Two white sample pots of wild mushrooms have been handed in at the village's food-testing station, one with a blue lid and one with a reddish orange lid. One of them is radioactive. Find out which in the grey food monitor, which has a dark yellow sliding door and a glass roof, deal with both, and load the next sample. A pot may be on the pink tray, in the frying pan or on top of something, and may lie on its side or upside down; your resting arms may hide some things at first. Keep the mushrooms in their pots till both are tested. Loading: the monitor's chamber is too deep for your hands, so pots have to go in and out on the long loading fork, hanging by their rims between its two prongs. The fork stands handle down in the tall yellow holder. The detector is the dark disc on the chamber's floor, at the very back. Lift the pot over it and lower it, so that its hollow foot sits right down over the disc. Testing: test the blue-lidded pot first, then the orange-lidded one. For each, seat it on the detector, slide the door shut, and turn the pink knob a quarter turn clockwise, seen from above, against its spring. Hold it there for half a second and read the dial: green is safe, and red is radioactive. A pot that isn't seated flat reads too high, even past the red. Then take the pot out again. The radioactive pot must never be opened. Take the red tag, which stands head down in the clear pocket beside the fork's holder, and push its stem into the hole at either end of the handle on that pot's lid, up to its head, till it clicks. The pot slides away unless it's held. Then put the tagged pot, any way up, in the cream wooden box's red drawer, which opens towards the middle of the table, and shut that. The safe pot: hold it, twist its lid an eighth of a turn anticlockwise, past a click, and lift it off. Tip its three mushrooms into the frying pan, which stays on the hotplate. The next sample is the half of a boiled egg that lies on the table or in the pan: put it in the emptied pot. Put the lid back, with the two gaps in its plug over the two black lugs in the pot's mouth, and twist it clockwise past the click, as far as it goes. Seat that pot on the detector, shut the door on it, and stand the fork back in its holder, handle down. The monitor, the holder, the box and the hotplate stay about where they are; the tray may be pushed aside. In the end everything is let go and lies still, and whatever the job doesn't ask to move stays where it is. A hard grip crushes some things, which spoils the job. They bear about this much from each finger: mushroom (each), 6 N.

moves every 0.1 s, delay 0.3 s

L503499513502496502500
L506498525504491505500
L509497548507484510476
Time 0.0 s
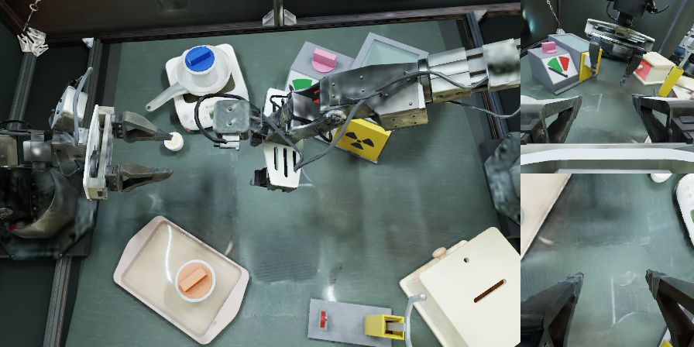C569 R487651311447585502499497600061 L457638311596526507487523596062

L510496564508479514475
L505498583507474521486
L500502594506472528500
L493505586501478530500
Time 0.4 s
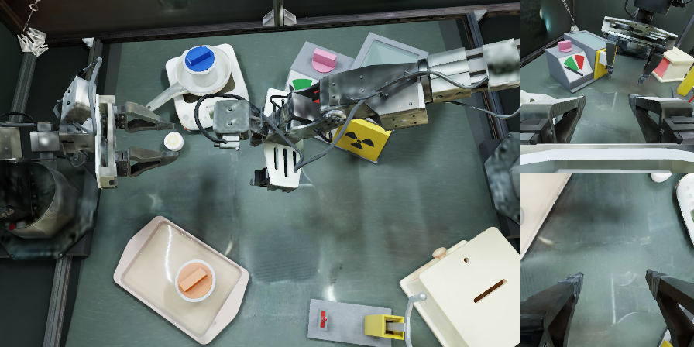C569 R487651311447585502499497600061 L458639321592534519475515596046

L492504558495487522500
L490506555489488522500
L494509551483493521500
L496512550480498520500
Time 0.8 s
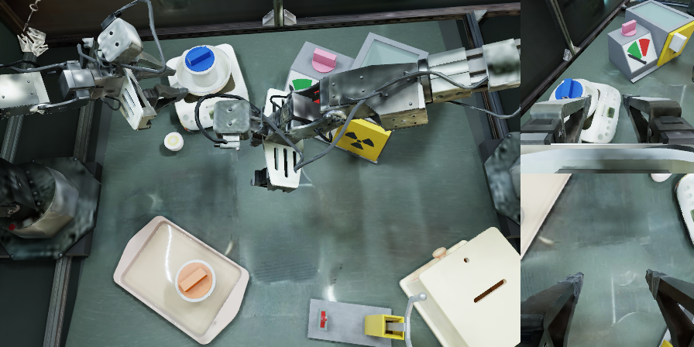C569 R487651311447585502499497600061 L456642349567559545449494586038

L502510535483500511500
L506507524488501504500
L507500512495501500500
L505493508
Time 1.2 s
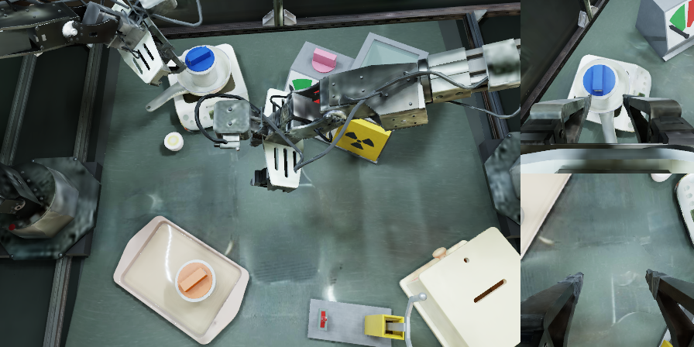C569 R487651311447585502499497600061 L452648365544583533446495584038

L503490506501499498500
L503489506502499498500
L502490505502499497500
L502490505502499497500
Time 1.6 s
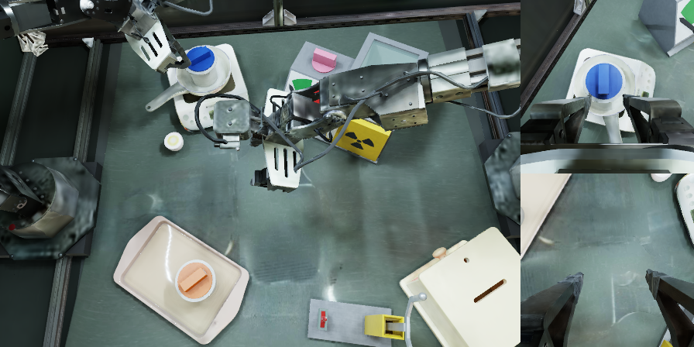C569 R487651311447585502499497600061 L453652368542587525448500585038

L501491505
L501492504
L501495502
L500497501
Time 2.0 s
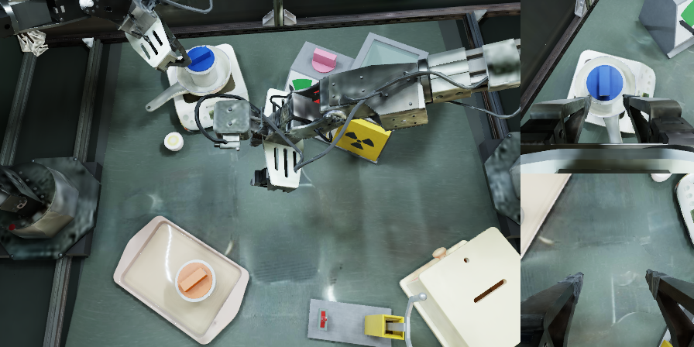C569 R487651311447585502499497600061 L453651369542587526447501585038

L501498500
hold
hold
hold
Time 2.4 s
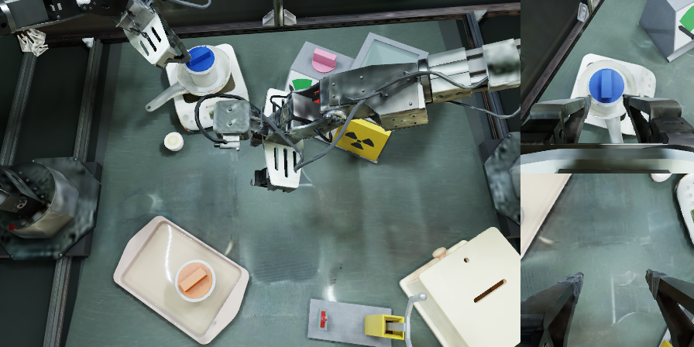C569 R487651311447585502499497600061 L453649370543586527447500585038

hold
L498499500499503501500
L496497500499506501500
L496498502499510501500
L497500503499512500500
L499503503499510499500
L501506502498506500500
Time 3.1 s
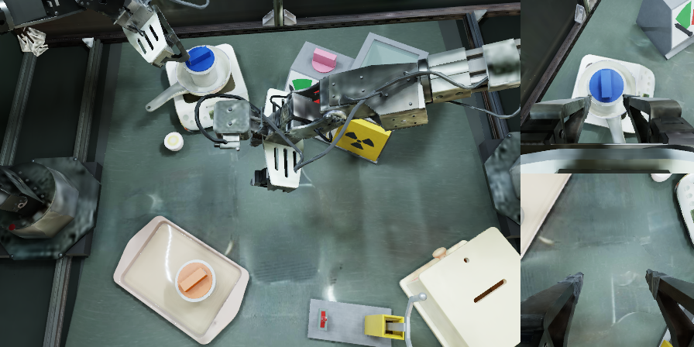C569 R487651311447585502499497600061 L453648370544586525452500588038

L501506500498503500500
L501504500
L500504499
L499505500
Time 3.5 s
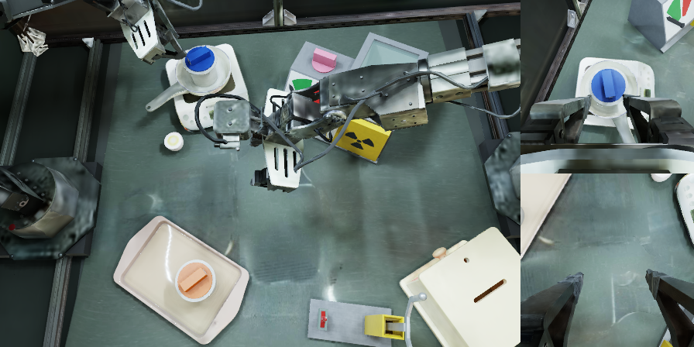C569 R487651311447585502499497600061 L452648371548586520462499593038

L499505500
L500503500
hold
hold
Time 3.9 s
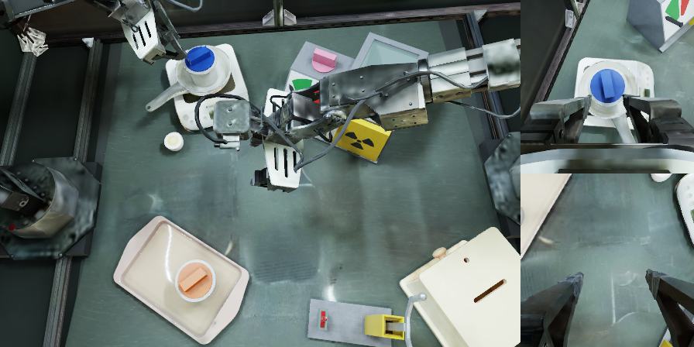C569 R487651311447585502499497600061 L453649371548586519463500593038

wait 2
R497487491500500502500 L503504501
R493473482500500504500 L506509501
R495457466500500505500 L511517503
R497443453500500506500 L515523503
